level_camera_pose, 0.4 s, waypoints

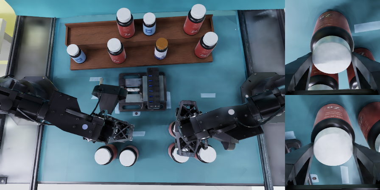R 113 562 13, 1 100 0, -9 0 -100, 47. L -116 563 9, -2 100 0, 99 2 -13, 48. Camera 676, -3 97 22, 100 3 0
R528640253501600500491500400047 L471641252498600500599502487048

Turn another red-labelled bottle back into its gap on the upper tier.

R528635253501600500485500401035 L471635252498600501598502480035
